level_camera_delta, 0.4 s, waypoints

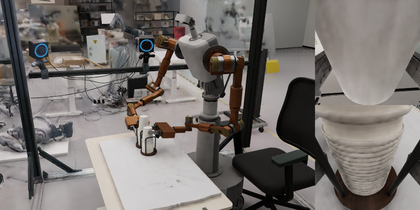R -109 875 1848, 32 37 -87, -94 0 -35, 70. L -55 799 1722, -93 -14 -34, 34 1 -94, 58. Camera 976, 0 34 94, 100 0 0

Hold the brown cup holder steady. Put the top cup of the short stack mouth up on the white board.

R500500500500500500497 L500478500500500500497
